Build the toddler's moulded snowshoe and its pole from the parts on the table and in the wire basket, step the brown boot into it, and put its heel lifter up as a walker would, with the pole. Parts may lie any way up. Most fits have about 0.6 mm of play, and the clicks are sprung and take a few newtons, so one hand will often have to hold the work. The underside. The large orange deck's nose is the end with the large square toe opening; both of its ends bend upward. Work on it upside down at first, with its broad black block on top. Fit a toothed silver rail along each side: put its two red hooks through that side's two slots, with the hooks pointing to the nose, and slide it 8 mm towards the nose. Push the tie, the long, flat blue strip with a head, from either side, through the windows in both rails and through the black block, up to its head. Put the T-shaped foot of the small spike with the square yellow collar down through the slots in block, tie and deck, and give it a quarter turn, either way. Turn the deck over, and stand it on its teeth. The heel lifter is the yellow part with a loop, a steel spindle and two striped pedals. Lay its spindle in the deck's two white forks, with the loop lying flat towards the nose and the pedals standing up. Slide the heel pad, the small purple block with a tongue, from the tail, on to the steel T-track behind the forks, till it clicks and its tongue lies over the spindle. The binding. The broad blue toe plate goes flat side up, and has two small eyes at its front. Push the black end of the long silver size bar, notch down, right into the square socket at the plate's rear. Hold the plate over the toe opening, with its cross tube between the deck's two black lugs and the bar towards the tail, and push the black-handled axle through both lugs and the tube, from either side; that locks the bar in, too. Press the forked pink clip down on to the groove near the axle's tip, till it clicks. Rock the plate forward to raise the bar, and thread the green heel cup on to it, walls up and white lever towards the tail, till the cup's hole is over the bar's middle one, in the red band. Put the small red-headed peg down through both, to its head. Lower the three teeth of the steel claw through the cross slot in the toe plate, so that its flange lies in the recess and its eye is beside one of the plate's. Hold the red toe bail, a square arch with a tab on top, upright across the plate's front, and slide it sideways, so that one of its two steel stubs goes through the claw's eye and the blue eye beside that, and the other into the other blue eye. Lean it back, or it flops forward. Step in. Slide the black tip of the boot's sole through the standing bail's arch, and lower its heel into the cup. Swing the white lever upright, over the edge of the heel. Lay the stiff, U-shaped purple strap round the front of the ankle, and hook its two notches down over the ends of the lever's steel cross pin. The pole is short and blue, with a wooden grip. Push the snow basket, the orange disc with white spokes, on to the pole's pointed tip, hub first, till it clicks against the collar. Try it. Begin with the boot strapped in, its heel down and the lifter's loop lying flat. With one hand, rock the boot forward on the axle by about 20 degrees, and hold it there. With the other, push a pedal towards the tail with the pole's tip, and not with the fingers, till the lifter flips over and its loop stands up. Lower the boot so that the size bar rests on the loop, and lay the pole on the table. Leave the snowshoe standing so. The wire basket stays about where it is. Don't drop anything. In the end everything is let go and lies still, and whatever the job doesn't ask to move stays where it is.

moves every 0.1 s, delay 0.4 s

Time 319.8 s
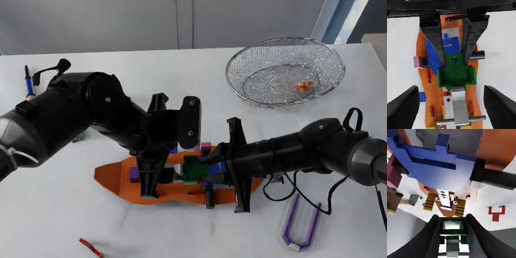C557 R504635315425565513504524403027 L494620313543589515494519402068

R499496502499502502490
R499496501
R499497501
R499497501
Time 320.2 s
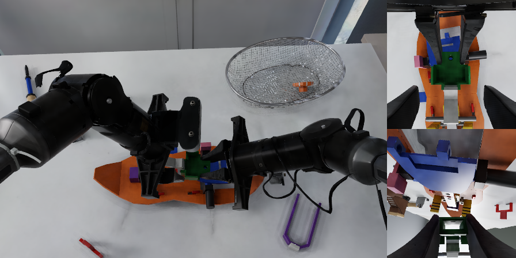C557 R504635317425564515497520402027 L494621313543589515495519402068

R499498500
R499498500
R499498500
R499498500
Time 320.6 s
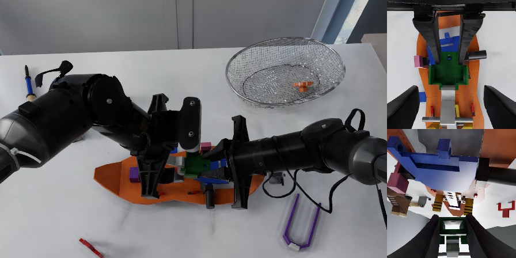C557 R504634317424564516495519402027 L494621313543589515495519402068

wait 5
L504507503499500500500
L507512506499501499500
L509513508
L509510507
L509507506
L508505504
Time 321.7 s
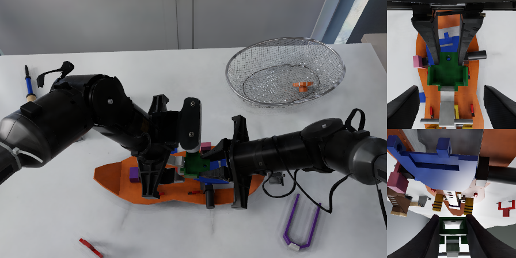C557 R504634317424563516495519402027 L494622313543589514495518402068

L506502503
L505502502
L505503502
L505504502
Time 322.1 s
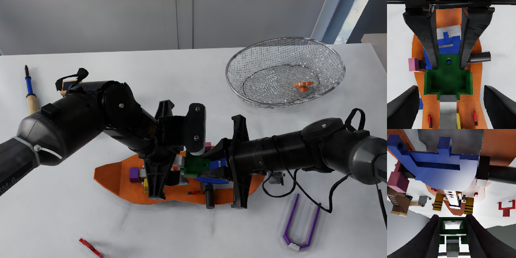C557 R504634317424563516495519402027 L496627315543589513494517402068

L505504502
L504503501
L503501501500500500460
L502499501500500500460
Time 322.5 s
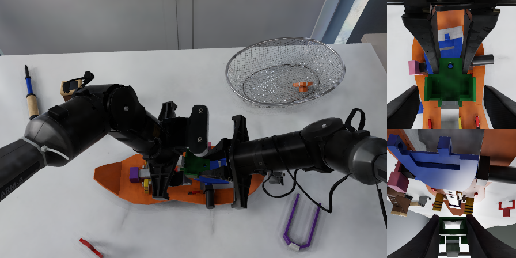C557 R504634317424563516495519402027 L497629315544589514494518402068

L502498501500500500460
L502498500500501500460
L502498500500501500460
L501498500500501500460
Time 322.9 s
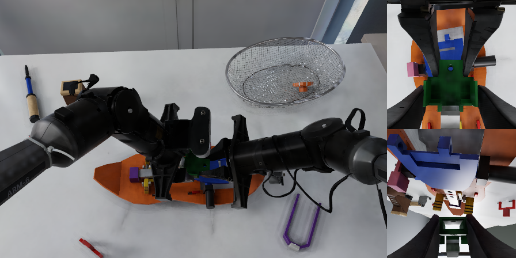C557 R504634317424563516495519402027 L498630316544589514494518402055

hold
hold
hold
R500500500500500500514 L500499499
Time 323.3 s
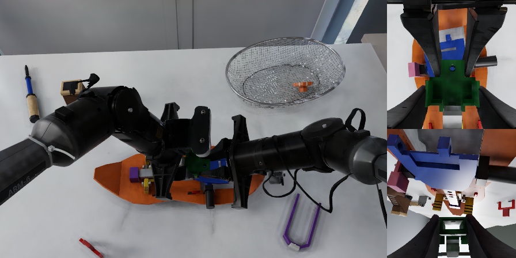C557 R504634317424563516495519402027 L498630316544589514494518402051

R500500500500500500512 L500500500
R511491498500500500509 L487493503500499501490
R521483495 L474485505499498503490
R534475492499500500517 L453476507498497506490
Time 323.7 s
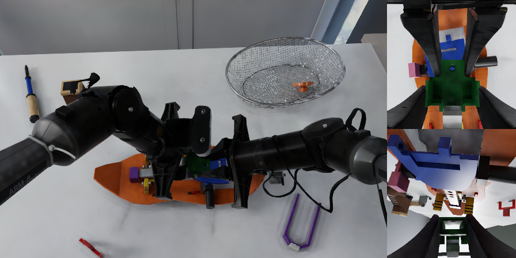C557 R504634317424563516495519402027 L498630316544589514494518402051

R542473488499500499517 L434467510498496509490
R538480486507489494522 L416471508495493513490
R529487485515479489514 L406478506493491516490
R515498488524467485512 L412498502490490516490
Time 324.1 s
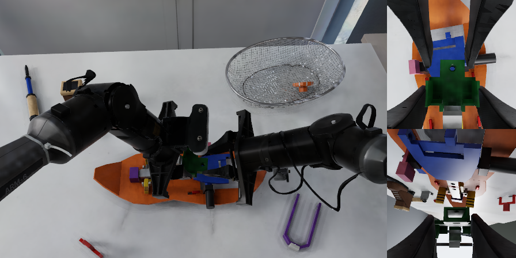C557 R507629317423562517495520402041 L495628316543590513494517402051

R507503492530461484506 L421514499487489516490
R503507495532458484510 L460525498491492510490
R501511496532456484508 L493531499495496505490
R500514497531455484509 L506524499498498502490
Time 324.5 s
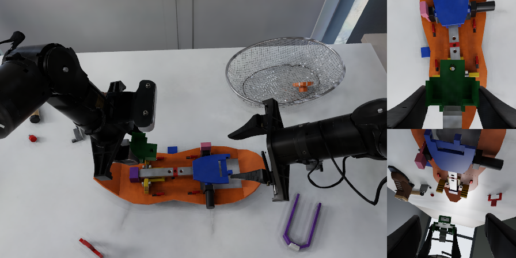C557 R517620315424564514508530405067 L470620318530595509499510401051

R501514498531455484505 L505515500
R502514500530455485500 L500507501
R502514501530454485500 L498503501
R502515502529453486500 L497503501
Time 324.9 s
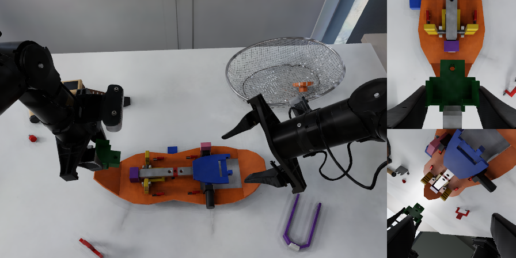C557 R518620314430571506551556435080 L457626317520598501505500400051

R503515503528452486500 L497503501
R504515504527452486500 L497503501
R504515505526452487500 L498502501
R504515507525451487500
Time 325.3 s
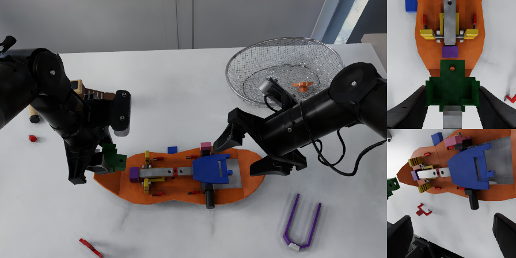C557 R517621314439579500579561490083 L459628317520598501505500400051

R504515508525450487500
R505515509524450486500
R505515509523450486500
R504516511521452487500
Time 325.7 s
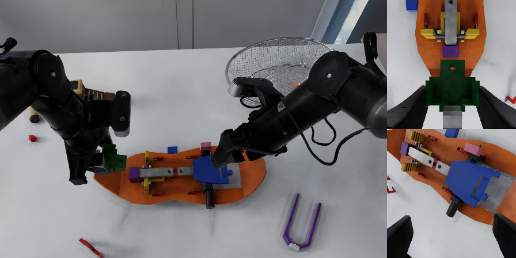C557 R516624316450586496574545549083 L459628317520598501506500400051

R503518512519454487500
R501521511515462489500
R500524508511470491500
R501519506506482494500
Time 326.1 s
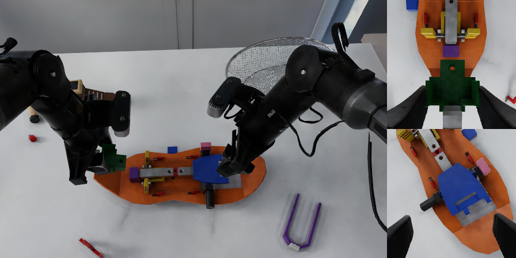C557 R516626318462592497539519590083 L459628317519598501506500400051

R502513506504491496500
R503508505502497498500
R503506505
R502506504
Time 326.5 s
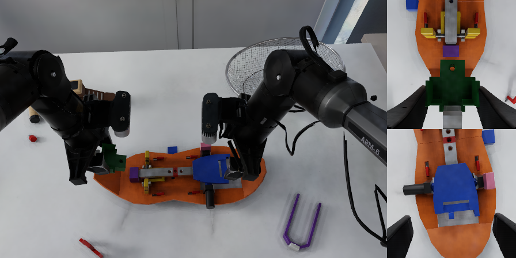C557 R516631320471596498500502600083 L459629317519598501506500400051

R502506504
R502506503
R502504503
R502502501
hold
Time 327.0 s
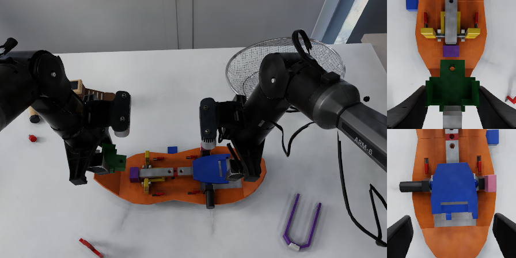C557 R516632321473596498496501600083 L459629317519598501506500400051

hold
hold
R499510500
R498518500
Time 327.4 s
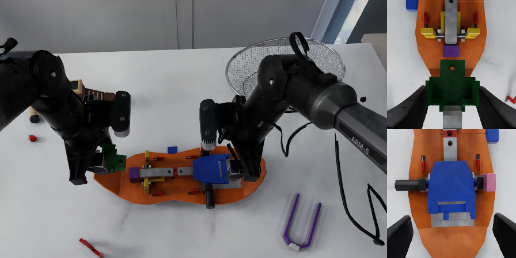C557 R516634321474596499495500600083 L459629317519598501506500400051

R497523499
R497519498
R495516497
R494513497
R493512496
R494511496
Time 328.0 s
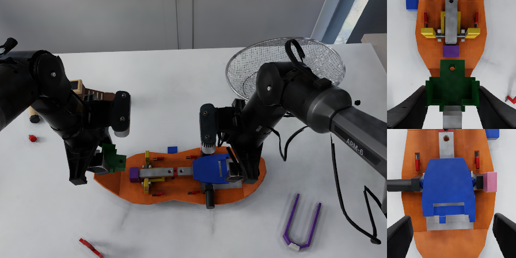C557 R516638322474597500496499600083 L459629317519598501506500400051

R494511496
R494510496
R494508495
R494507495
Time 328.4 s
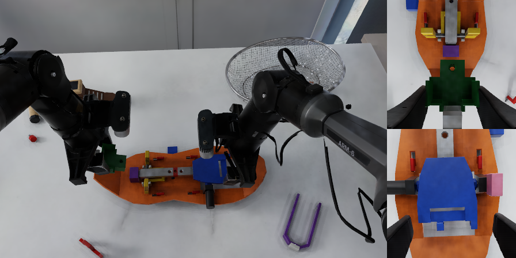C557 R516642323474597500495499600083 L459629317519598501506500400051

R495505495
R496504496
R497503496498500501460
R497503495498500501460
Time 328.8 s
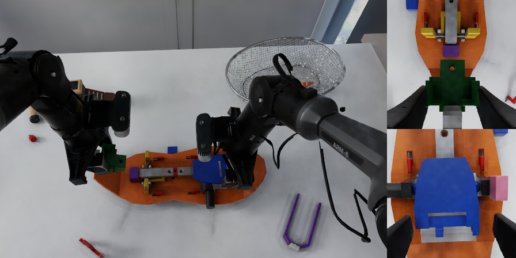C557 R515644323475597500495498600083 L459629317519598501506500400051

R496502496498501501460
R496502496498501501460
R497502496499501501460
R497502496499501501460
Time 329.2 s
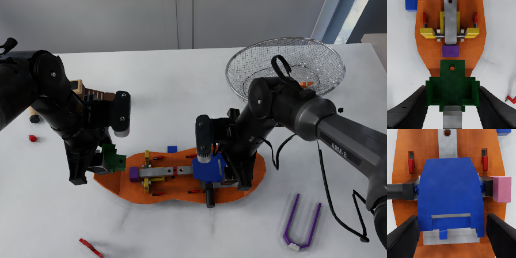C557 R515645322475597500495499600068 L459629317519598501506500400051

R498502497
R499501498
R499501498
hold
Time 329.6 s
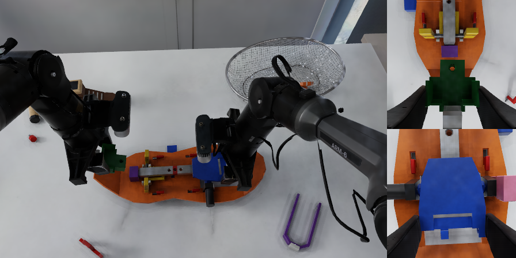C557 R515645322474597500495499600066 L459629317519598501506500400051

R500502500500500505490
R501502500500500510490
R501504501500499513490
R501505500500499514490
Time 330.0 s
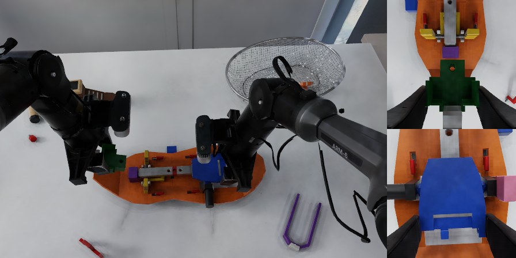C557 R515645322474596500496499600066 L459629317519598501506500400051

R501504500500499514490
R501504500500499514490
R501504499499498515490
R500504499499498515490
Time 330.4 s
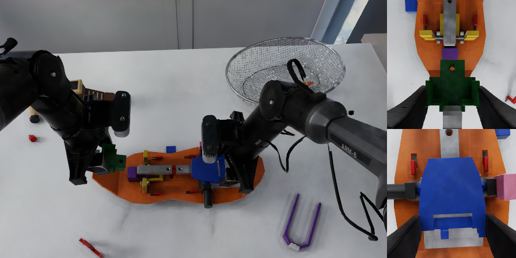C557 R514646322464593499497500600066 L459629317519598501506500400051

R500502499499498510490
R500501499499499506490
hold
hold
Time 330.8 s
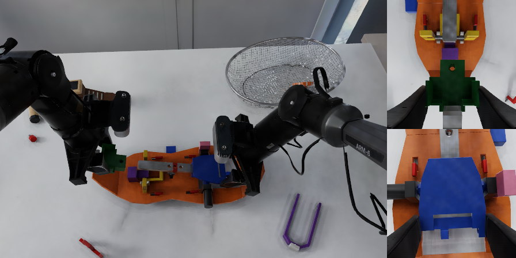C557 R514647322449586499497499600066 L459629317519598501506500400051

hold
hold
hold
hold
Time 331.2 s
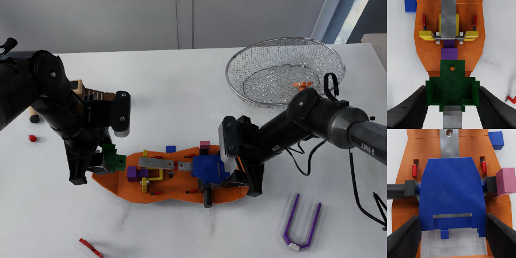C557 R514648322443582499497499600066 L459629317519598501506500400051

hold
hold
hold
L501496501499500502490
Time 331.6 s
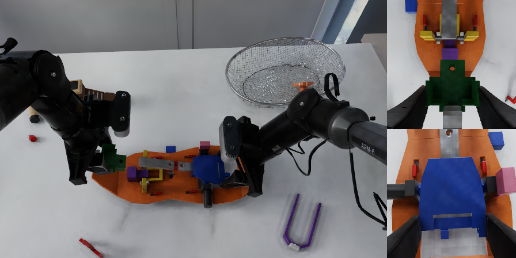C557 R514648322443582498497500600066 L459629317519598501506500400051

L503492503498500505490
L507494503499500504490
L510497499
L512501497
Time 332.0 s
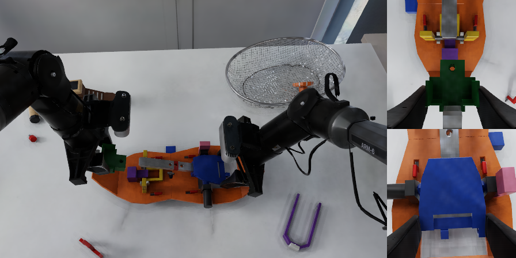C557 R514648322443582498496500600066 L459629318519598502506500400051

L509501497
L508501498
L509501498
L510501498
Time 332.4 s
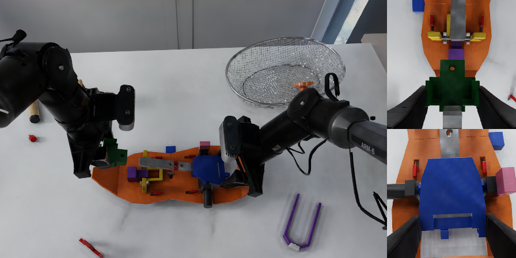C557 R514648322443582498496500600066 L460627320516599502507501400051

L509501498
L507500498
L504499499
L503499499
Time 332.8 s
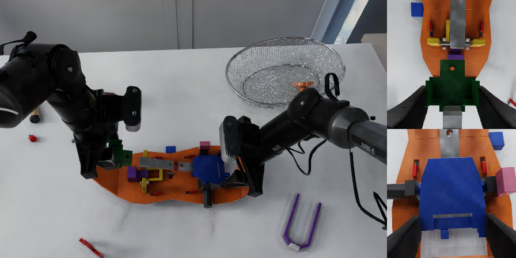C557 R514648322443582498496500600066 L462628320516599501507500400051

L503498499
L503498499
L502499499
L501499498
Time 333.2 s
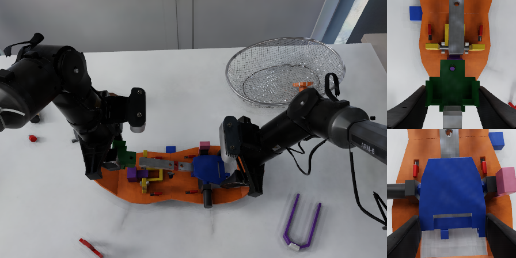C557 R514648322443582498496500600066 L463629320515599501507500400051

hold
hold
hold
hold
hold
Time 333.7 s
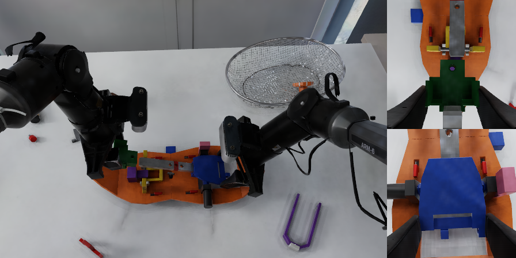C557 R514648322443582498496500600066 L464628320515599501506500400051

L500499499
L500499498500499499490
L501499498
L501500498
L501500498
L501500498
L501499499
hold
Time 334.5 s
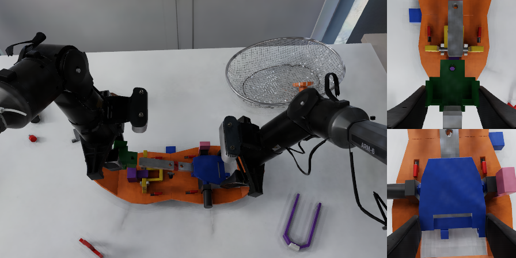C557 R514648322443582497496500600066 L464628319515599501506500400051

hold
hold
hold
hold
